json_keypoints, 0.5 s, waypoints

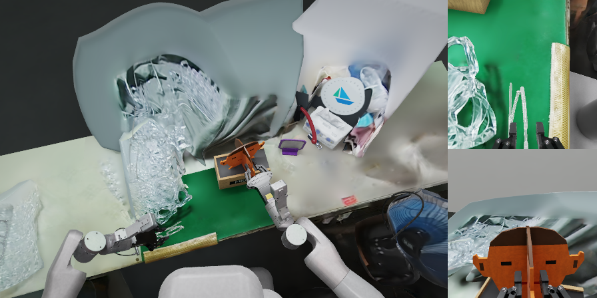R 467 -121 187, 92 40 0, 40 -92 0, 22. L 296 188 48, 23 -67 -71, -94 -35 2, 24. Camera 73 -12 1133, 44 -2 -90, -6 -100 -1
{"right": {"points": [357.1, -168.7, 186.1, 459.0, -102.0, 186.6, 475.5, -140.3, 186.5]}, "left": {"points": [268.1, 268.5, 132.8, 275.3, 180.4, 48.6, 316.7, 195.9, 47.6]}}

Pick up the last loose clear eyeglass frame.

{"right": {"points": [357.0, -168.6, 186.2, 459.0, -101.9, 186.6, 475.5, -140.3, 186.5]}, "left": {"points": [271.7, 259.7, 122.2, 279.2, 171.4, 38.2, 320.6, 187.1, 37.2]}}
